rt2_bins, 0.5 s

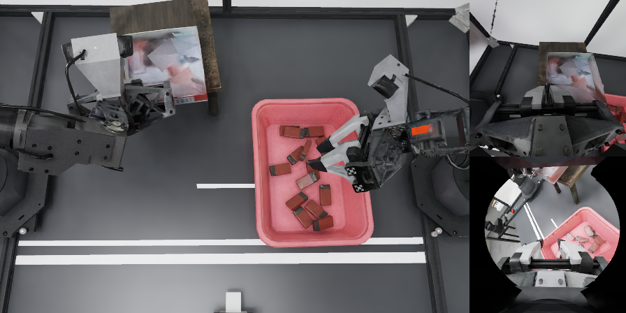R 9 -140 203, 3 78 -63, 76 -42 -49, 37. L 135 176 195, 72 13 -68, 16 -99 -1, 2. Camera -172 0 795, 29 -1 -96, 0 -100 1

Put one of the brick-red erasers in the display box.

0 130 126 112 96 149 104 95 86 112 128 128 127 124 255
